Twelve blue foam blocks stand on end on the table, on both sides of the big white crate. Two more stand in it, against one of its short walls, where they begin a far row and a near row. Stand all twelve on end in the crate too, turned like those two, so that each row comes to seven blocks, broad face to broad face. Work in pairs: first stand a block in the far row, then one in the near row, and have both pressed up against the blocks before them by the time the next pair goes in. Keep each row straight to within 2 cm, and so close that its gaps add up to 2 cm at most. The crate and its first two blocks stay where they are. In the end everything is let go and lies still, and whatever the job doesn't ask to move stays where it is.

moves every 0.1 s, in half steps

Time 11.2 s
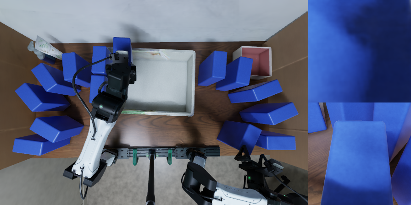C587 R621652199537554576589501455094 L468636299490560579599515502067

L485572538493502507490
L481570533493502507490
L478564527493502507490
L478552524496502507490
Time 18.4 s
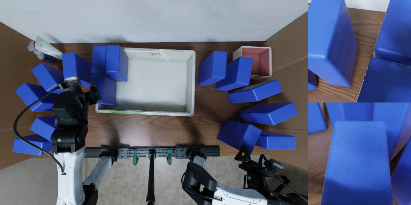C587 R621652199537554576589501455094 L424636274469561573595514528092

L444530446498480492500
L446530447498480492500
L445528449498480492500
L445528449498480492500
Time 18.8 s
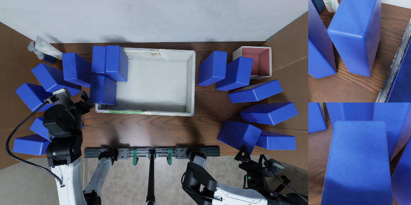C587 R621652199537554576589501455094 L412637261460559570590512542092

L446530447498480492500
L450532447501482491500
L450534447501482491500
L451532450501480491500
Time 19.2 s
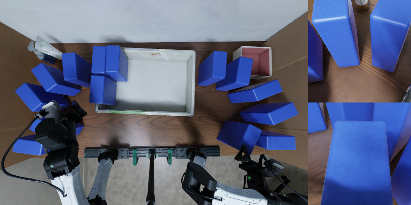C587 R621652199537554576589501455094 L402639249450558565583510555092

L450532452501480491500
L450532452501480491500
L451532450503480492500
L453532451503480492500
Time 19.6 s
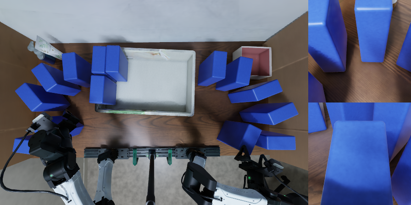C587 R621652199537554576589501455094 L393641238441556558574508567092

L453534451503482492500
L453536451503482492500
L453536451502482494500
L456538453500482493500
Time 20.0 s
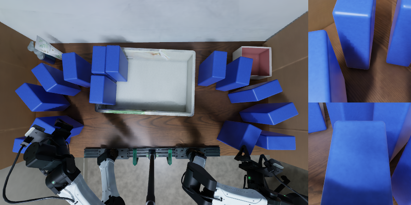C587 R621652199537554576589501455094 L385643228433554552563505577092

L461536461500486493500
L467536470500490493500
L473532478500494493500
L483530489500498493500
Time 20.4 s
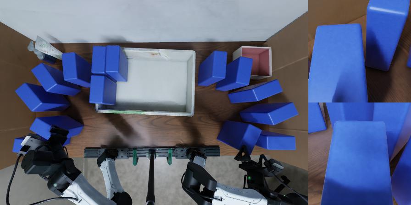C587 R621652199537554576589501455094 L379646219427553544554503584092

L485528493500500493500
L486528496498500492500
L488526497497500493500
L488526500497500493500
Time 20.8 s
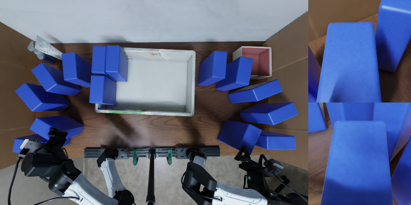C587 R621652199537554576589501455094 L377647216426552542550502586092

L488526500497500493500
L487526499498500492500
L487526499500500493500
L490524501500502493500
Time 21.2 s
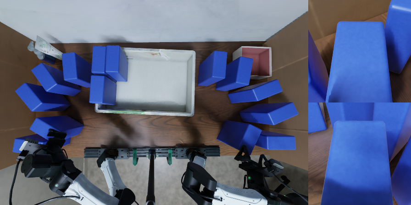C587 R621652199537554576589501455094 L375648214424552539547502588092

L494524506498504492500
L496520510497506493500
L497520512497506493500
L497520512497506493500
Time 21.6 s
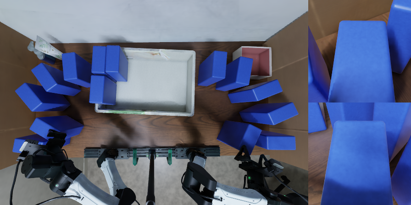C587 R621652199537554576589501455094 L375648213424552539547502588092

L497520512497506493500
L497516508499504494500
L498514506
L498510503
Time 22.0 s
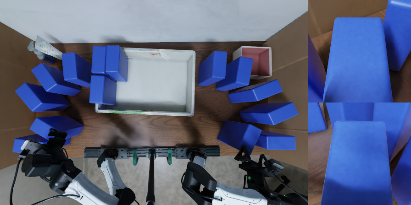C587 R621652199537554576589501455094 L375650214426553541548501587092

L499504502
hold
hold
hold
L490504501
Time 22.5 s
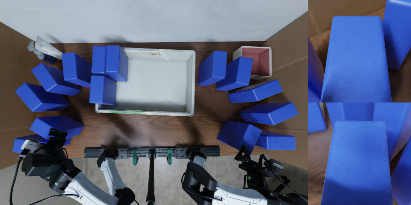C587 R621652199537554576589501455094 L375650215426554541549501587092

L481508504
L482534505
L488556504498504496500
L497572501
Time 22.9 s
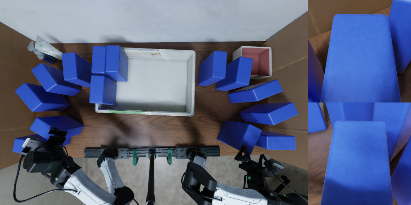C587 R621652199537554576589501455094 L371656215426554541548501588092

L502572501
L504566500
L504556500
L503538499
